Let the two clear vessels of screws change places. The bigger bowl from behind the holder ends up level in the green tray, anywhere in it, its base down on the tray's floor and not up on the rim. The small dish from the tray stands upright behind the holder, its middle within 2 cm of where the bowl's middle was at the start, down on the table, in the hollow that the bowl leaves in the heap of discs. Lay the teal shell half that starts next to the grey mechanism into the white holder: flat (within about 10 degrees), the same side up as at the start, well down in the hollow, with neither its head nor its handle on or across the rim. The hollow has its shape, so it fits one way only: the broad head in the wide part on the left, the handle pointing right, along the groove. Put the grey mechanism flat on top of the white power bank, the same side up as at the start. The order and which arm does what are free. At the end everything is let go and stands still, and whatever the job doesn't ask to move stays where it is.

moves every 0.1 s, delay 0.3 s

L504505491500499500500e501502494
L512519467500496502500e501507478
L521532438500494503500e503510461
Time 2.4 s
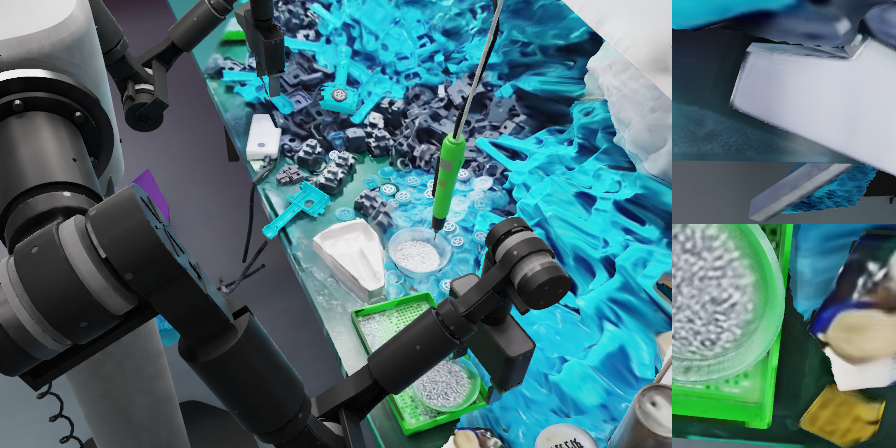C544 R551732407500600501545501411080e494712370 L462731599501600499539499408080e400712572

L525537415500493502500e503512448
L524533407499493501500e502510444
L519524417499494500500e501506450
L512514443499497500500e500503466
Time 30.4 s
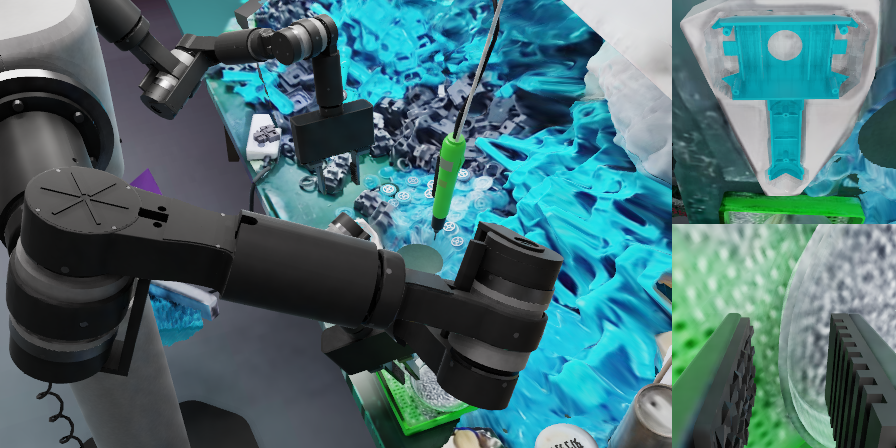C544 R530752421553585500585447500019e536650359 L501728509510597479592499540060e428695564

R503502500500500500483
R501500500500500500485
hold
hold
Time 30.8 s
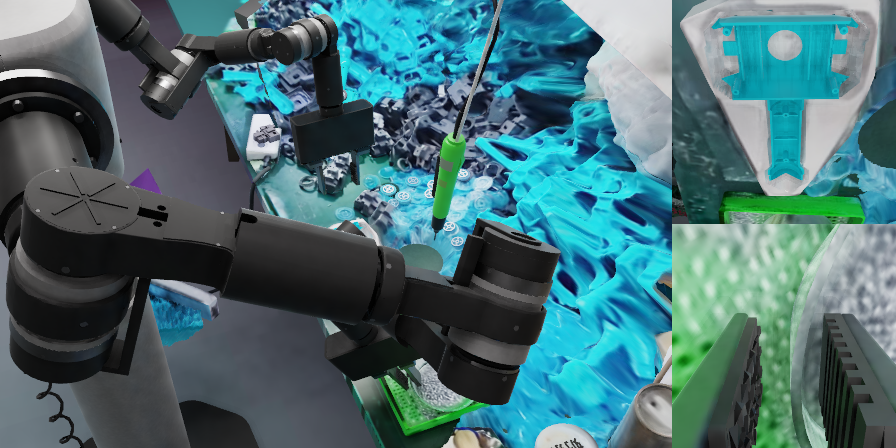C544 R531755421553585500585447500010e536650360 L501728509510597479592499540060e428695564

hold
R500496500
R500492500
R501478500
R501466500
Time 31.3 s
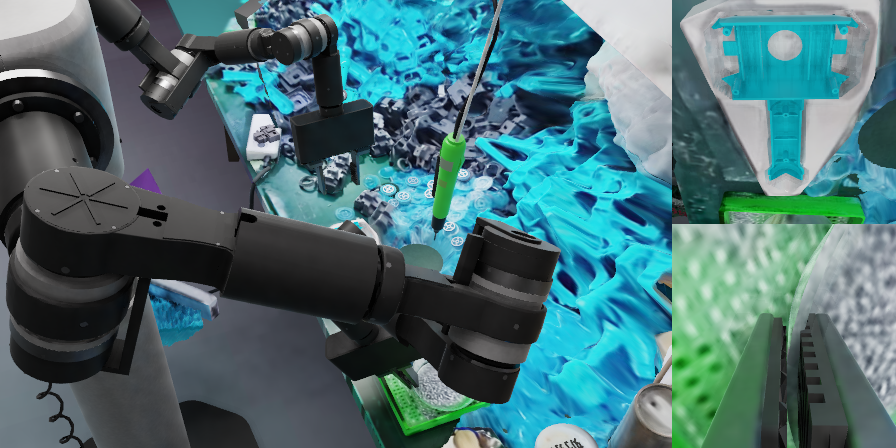C544 R531755421553585500585447500004e536649360 L501728509510597479592499540060e428695564

R501470506501492499498e505467499
R500478511501483499498e505466500
R500485511500481499498
R500489511500481499498
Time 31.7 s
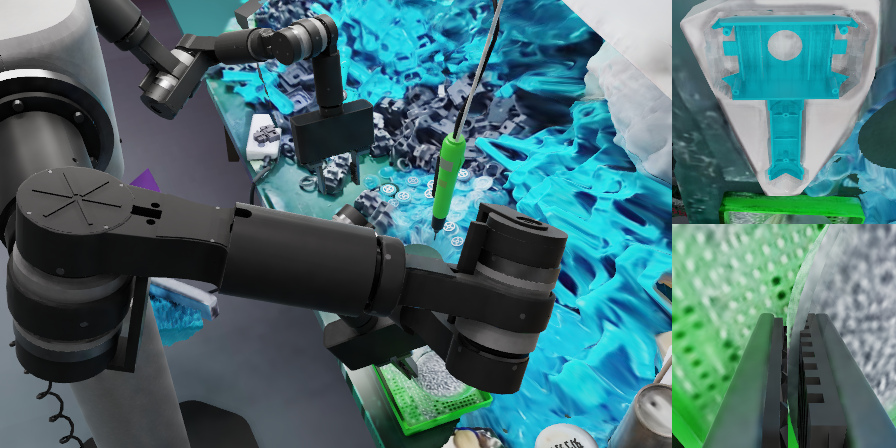C544 R530746421552585501585448502003e537643359 L501728509510597479592499540060e428695564

R501494505500489500498
R502497500
Re500496503
hold
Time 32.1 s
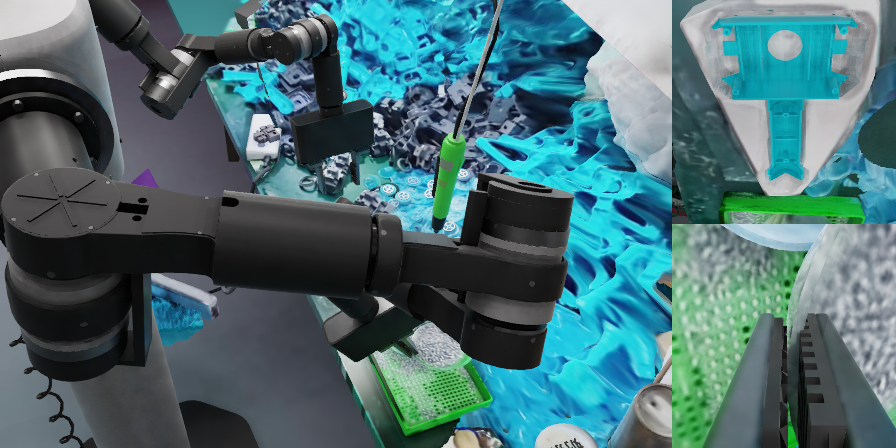C544 R530740427550585515582447523003e538633358 L501728509510597479592499540060e428695564

hold
hold
hold
R500501503500499500498e500499504
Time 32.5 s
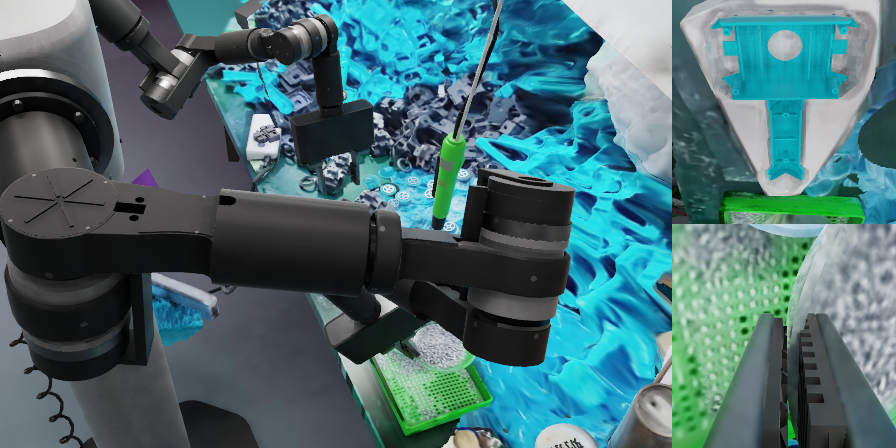C544 R530740425550585515582448524003e538631358 L501728509510597479592499540060e428695564

R499503512501495500498e501495511
R498504524502491500498e501490520
R497505533502486500498e500484528
R496506540503482500498e499479535
R497505544503480500498e496474541
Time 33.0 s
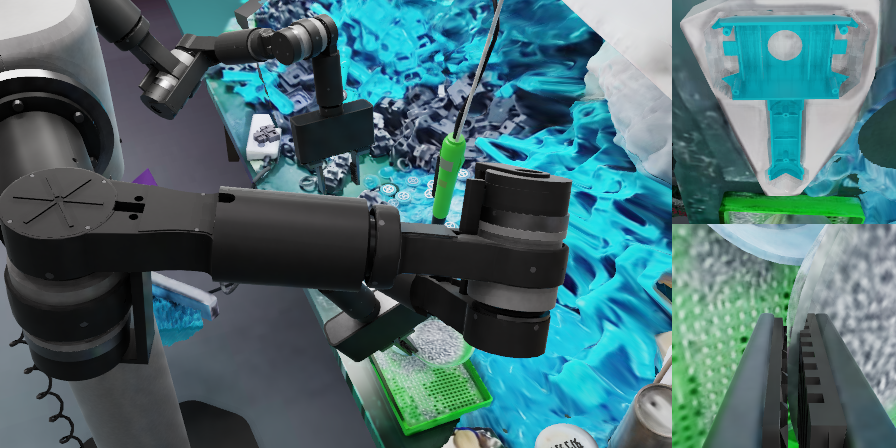C544 R529741429549585519581448527003e538629361 L501728509510597479592499540060e428695564

R497503544501478499498e493471545
R498501543500477498498e490469546
R499499540500476498498e487468546
R500498534499477497498e484467544
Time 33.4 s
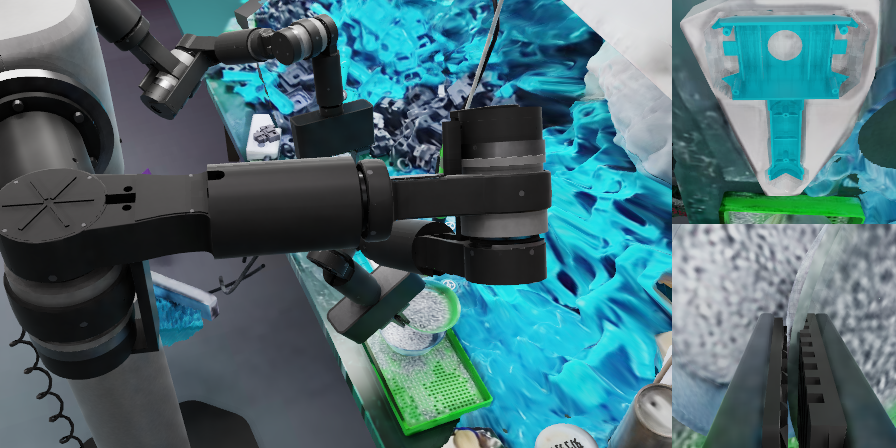C544 R527744446540585535572447545003e538621375 L501728509510597479592499540060e428695564

R503496529498478496498e482470541
R503494524497480497498e482472536
R505493518497484497498e483476529
R504494513498489497498e486483522
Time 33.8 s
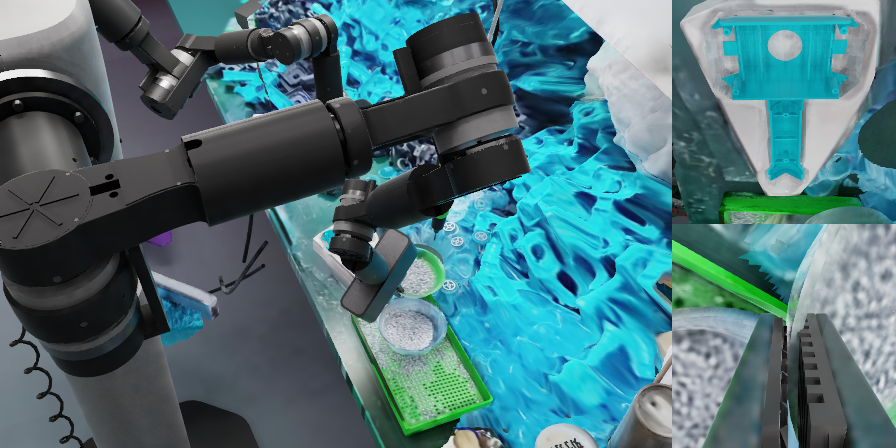C544 R526744462528584547552446566003e533609392 L501728509510597479592499540060e428695564

R503496508499493498498e491490513
R501498503e496495505
hold
hold
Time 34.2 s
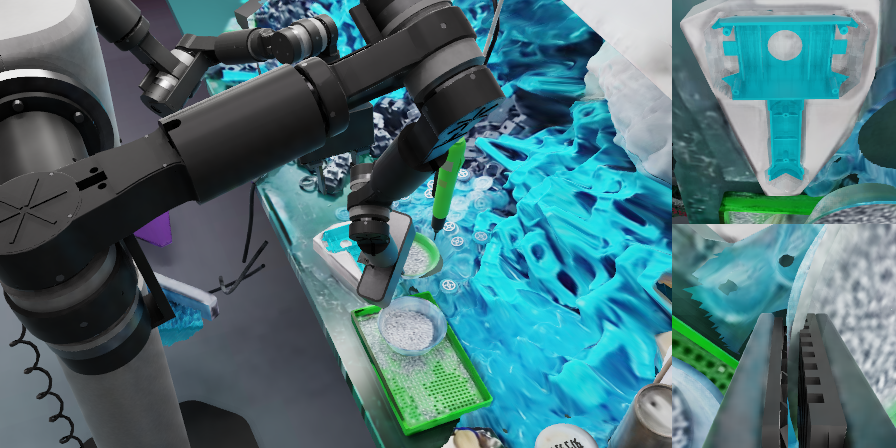C544 R526742468520585549535447577003e527601402 L501728509510597479592499540060e428695564

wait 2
R502505503
R503511505
R503513506
R502513506
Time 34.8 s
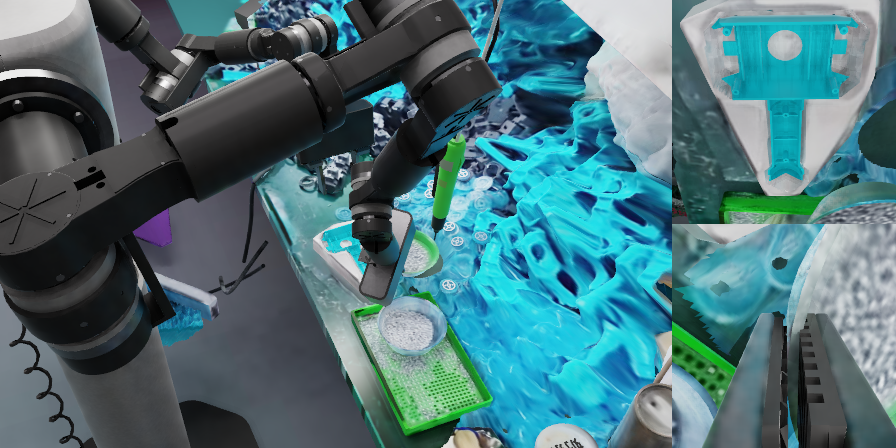C544 R527742469520585549533447578003e526600404 L501728509510597479592499540060e428695564

R502511505
R503507508
R505505511
R506504513
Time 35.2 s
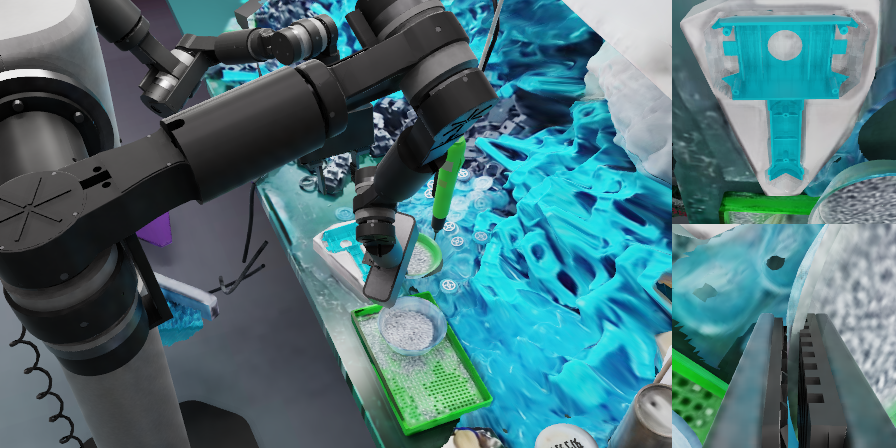C544 R528746471520585549534447578003e526604406 L501728509510597479592499540060e428695564

R507503513
R506503513
R506504513e498506506
R505503510e500506503
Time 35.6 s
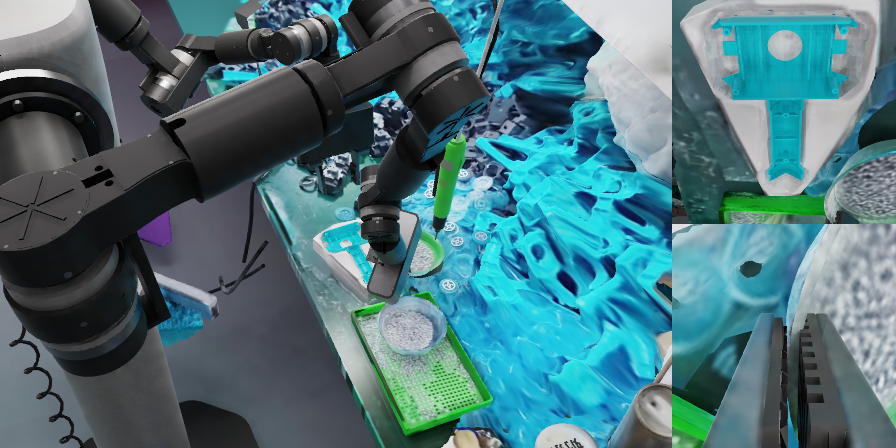C544 R530748476520585549534447578003e525606410 L501728509510597479592499540060e428695564

R504507507
R503511506
R502513506
R501509503
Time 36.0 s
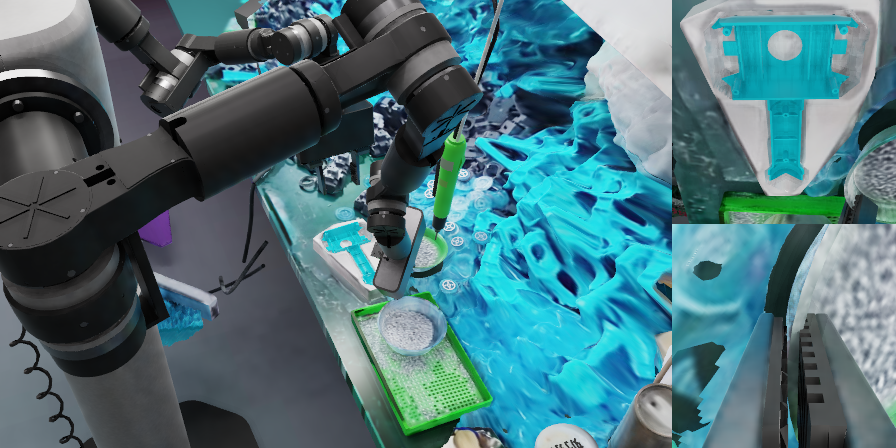C544 R533750480520585549533447578003e524608413 L501728509510597479592499540060e428695564

R500506501
R500507501
R501504501499500500514e504507494
R500501500499500500510e504504494
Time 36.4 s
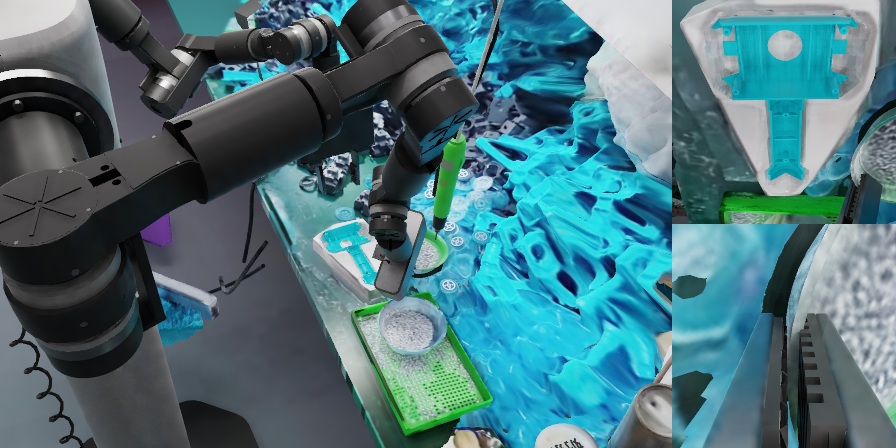C544 R533754482520585549534447578003e524612414 L501728509510597479592499540060e428695564

hold
hold
hold
hold
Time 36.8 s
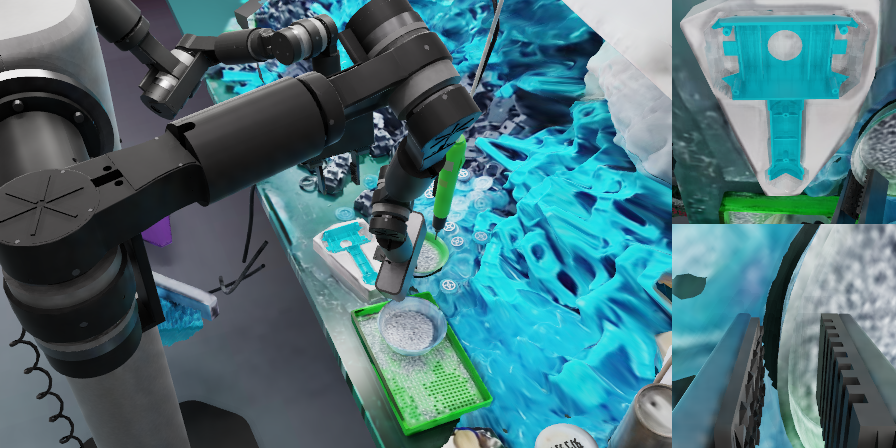C544 R534755482520585548533448579014e524613413 L501728509510597479592499540060e428695564

hold
R498491494500501500505
R496482489500500500505
R494469483501500500514
R492461479501500500512
R493460479500500500524
R494462480500500500520
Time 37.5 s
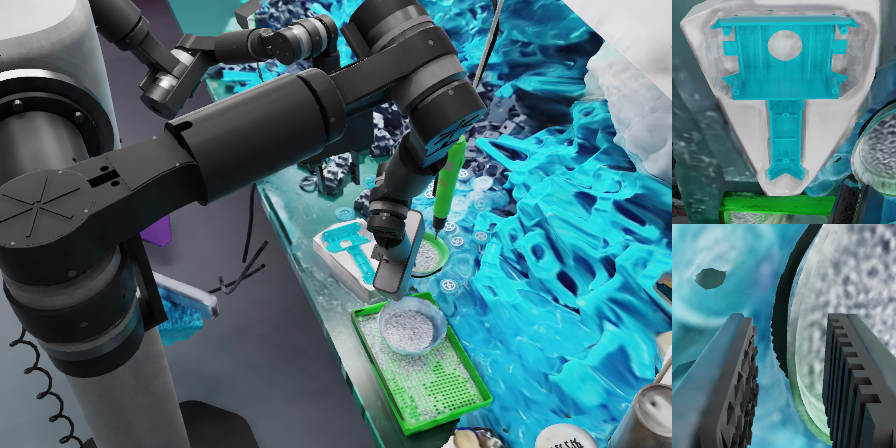C544 R532750479520585548533448579022e525609410 L501728509510597479592499540060e428695564

R498478489500500499507
R501492497
hold
hold
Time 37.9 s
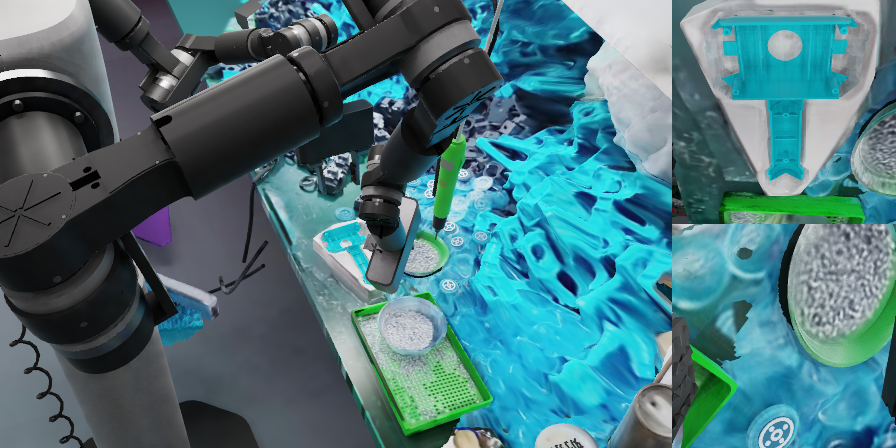C544 R529736471520585549533447579050e525596402 L501728509510597479592499540060e428695564

hold
hold
hold
hold
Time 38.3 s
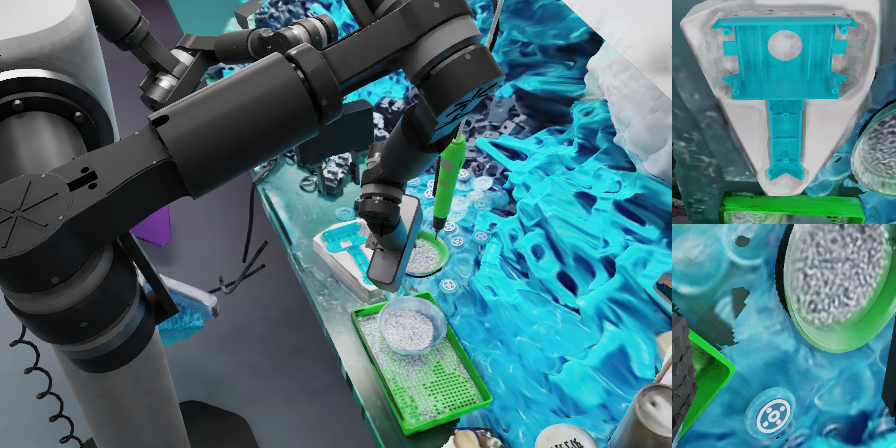C544 R529735470521585549533447578050e525594401 L501728509510597479592499540060e428695564

hold
hold
hold
hold
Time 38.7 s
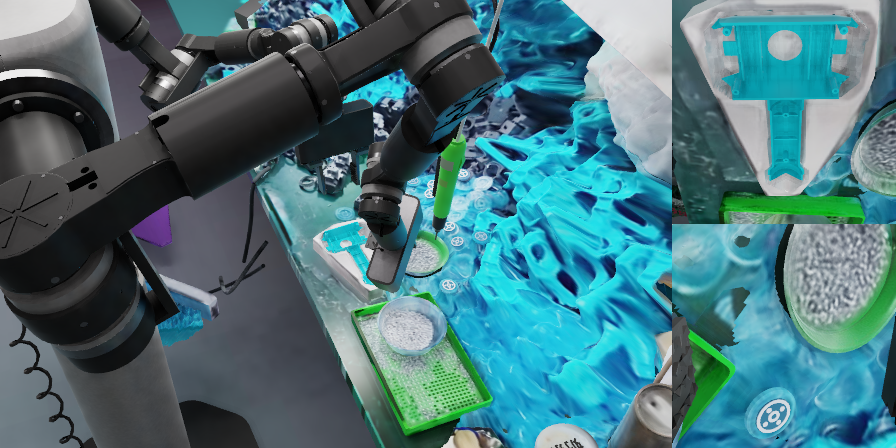C544 R529735470521585549533447578050e525594401 L501728509510597479592499540060e428695564

hold
hold
hold
hold
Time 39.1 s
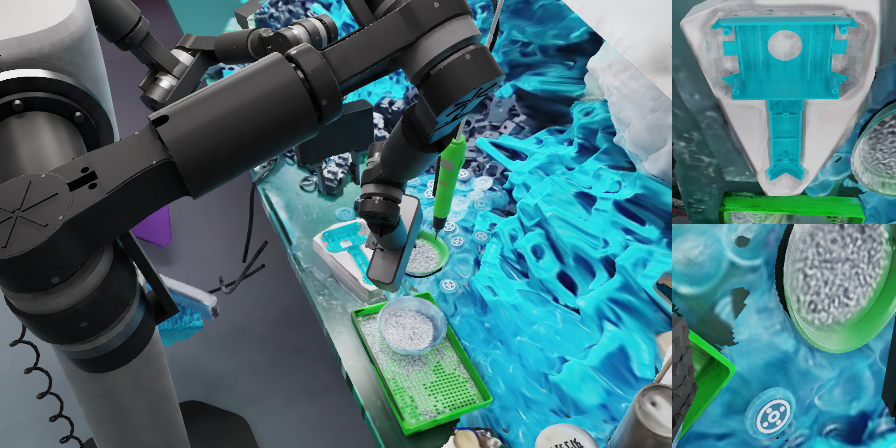C544 R529735470521585549533447578050e525594401 L501728509510597479592499540060e428695564

done
